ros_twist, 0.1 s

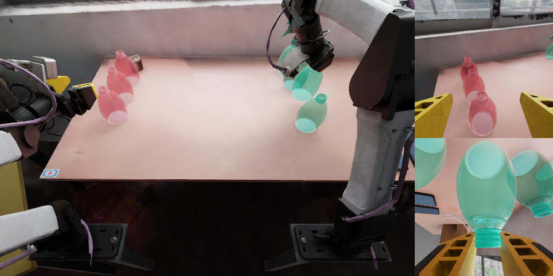R 459 -331 173, 24 -56 -79, 94 34 4, 24. L 338 337 202, 93 -34 -14, -34 -94 2, 79. Camera -87 -6 545, 59 1 -81, 0 -100 -1

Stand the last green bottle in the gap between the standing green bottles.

right_twist: {linear: {x: 0.000, y: 0.000, z: 0.000}, angular: {x: 0.00, y: 0.00, z: 0.00}}
right_gripper: {position: 0.019}
left_twist: {linear: {x: 0.000, y: 0.000, z: 0.000}, angular: {x: 0.03, y: 0.04, z: 0.00}}
left_gripper: {position: 0.080}
